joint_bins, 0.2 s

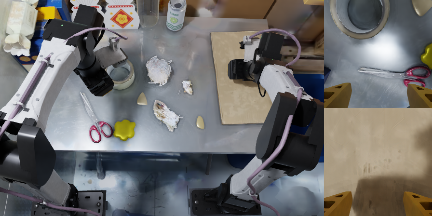R joints -15 106 64 -21 -7 -14, 419 -318 43, 49 0 -87, 2 -100 1, 53. L joints -14 101 89 -73 3 41, 335 141 142, 9 -6 -99, -82 -58 -3, 58. Camera -6 -2 854, 33 -5 -94, -2 -100 5

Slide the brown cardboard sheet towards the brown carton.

128 132 123 138 128 128 141 121 143 136 127 126 138 149
